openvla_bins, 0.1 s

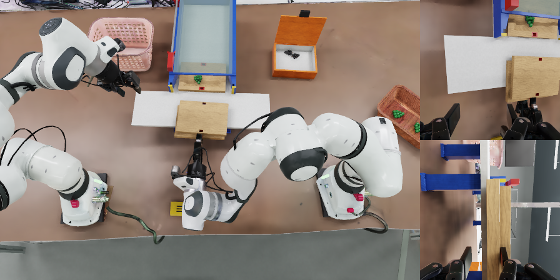R -42 -5 1232, 6 -92 38, -2 -38 -93, 41. L -279 -170 1082, 36 36 86, 93 -10 -35, 66. Camera 1267, -1 -38 -93

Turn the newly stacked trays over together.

128 128 125 127 128 128 141 128 128 128 128 128 128 190
